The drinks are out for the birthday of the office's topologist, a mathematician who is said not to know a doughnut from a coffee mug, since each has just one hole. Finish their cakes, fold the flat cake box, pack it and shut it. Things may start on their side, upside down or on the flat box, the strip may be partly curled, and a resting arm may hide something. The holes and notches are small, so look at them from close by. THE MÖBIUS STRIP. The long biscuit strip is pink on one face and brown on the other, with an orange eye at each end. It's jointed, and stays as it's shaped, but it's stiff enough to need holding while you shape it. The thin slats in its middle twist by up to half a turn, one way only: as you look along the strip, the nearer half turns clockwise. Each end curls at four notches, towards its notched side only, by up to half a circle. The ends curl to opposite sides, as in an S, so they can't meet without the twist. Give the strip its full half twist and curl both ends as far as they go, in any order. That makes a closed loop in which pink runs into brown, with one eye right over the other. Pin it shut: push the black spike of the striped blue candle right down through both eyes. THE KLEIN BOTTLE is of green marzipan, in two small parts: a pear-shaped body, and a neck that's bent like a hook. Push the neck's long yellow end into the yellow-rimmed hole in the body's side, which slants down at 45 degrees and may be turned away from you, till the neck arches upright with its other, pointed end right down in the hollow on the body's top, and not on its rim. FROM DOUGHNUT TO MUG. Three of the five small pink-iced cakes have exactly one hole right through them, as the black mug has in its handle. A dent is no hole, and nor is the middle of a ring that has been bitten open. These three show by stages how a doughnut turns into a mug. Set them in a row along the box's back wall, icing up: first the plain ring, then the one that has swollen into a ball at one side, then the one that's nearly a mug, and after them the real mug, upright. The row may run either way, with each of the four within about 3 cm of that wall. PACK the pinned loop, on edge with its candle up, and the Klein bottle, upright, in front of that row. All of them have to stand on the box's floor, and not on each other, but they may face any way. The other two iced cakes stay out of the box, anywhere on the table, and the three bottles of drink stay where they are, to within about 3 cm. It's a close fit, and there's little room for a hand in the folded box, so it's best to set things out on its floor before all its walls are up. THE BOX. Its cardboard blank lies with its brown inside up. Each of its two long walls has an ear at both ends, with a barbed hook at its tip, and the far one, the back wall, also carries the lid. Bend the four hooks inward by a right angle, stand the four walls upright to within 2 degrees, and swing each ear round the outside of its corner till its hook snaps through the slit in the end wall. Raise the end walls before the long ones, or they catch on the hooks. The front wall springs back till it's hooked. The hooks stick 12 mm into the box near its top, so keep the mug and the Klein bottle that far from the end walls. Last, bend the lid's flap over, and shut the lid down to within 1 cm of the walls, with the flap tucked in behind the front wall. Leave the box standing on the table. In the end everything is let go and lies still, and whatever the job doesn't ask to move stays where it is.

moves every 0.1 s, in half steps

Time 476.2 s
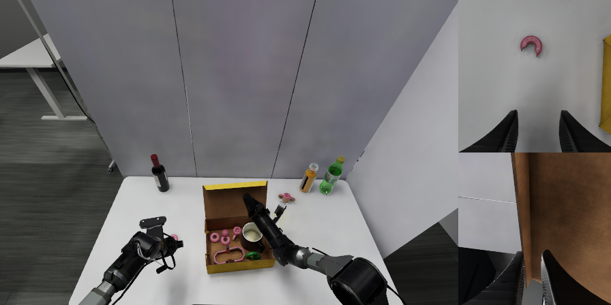C545 R513675365449484584499598518013 L442696328499593537599495515033

R502504500 L439478483516498501500
R502506500 L429474480520498501500
R502506500 L447478487516498501500
R502506500 L451480483518500503500
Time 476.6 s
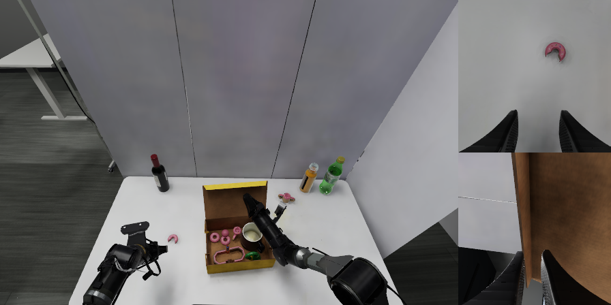C545 R513675365449484584499598518013 L431693324496589544599496517033

R502504500 L453480481518498505500
R502504500 L451480479518498505500
R502504500 L459482484518498505500
R502504500 L475486491514500503500
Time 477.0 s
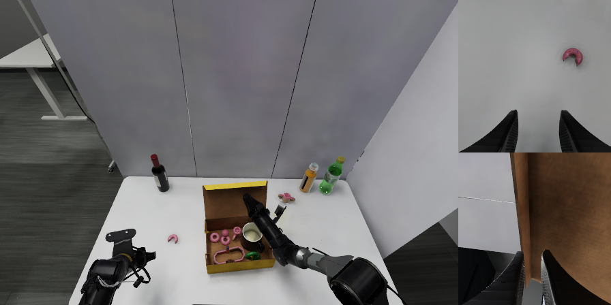C545 R513676365449485585500598518013 L423691320492586551598498518033

R502504500 L482490493512500503500
L484490493512500503500
L486490493512500503500
L488490495510500503500
